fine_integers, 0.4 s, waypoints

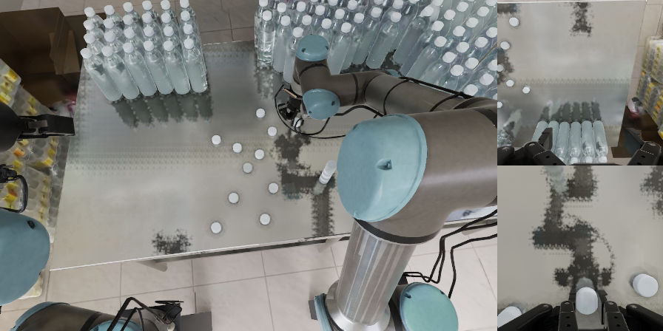R 582 -175 32, 0 0 -100, 0 100 0, 28. L 373 363 413, 47 0 -88, 1 100 0, 87. Camera 55 27 866, 42 -3 -91, -11 -99 -2
58208,-17475,3234,31,-31369,-27,2789,37328,36288,41336,134,26566,-2,8705

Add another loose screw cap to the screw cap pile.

46178,-21468,11944,33,-31373,-26,1545,37331,36291,41337,133,26566,0,8704
